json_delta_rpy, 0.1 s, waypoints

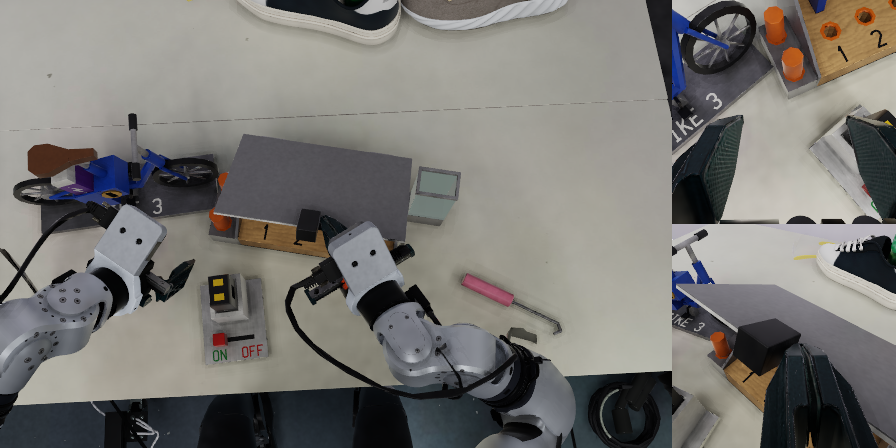R 310 -43 188, 83 47 -31, 50 -87 3, 0. L 298 148 140, 56 -35 -75, -57 -82 -4, 59. Camera 133 -46 835, 27 -1 -96, -3 -100 0

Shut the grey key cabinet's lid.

{"right": {"position": {"x": -20.1, "y": 9.1, "z": -48.7}, "rotation": {"roll": -0.8, "pitch": 3.8, "yaw": 2.0}}, "left": {"position": {"x": -12.7, "y": 46.8, "z": 10.5}, "rotation": {"roll": -1.7, "pitch": -2.4, "yaw": -1.1}, "grip": 0.73}}
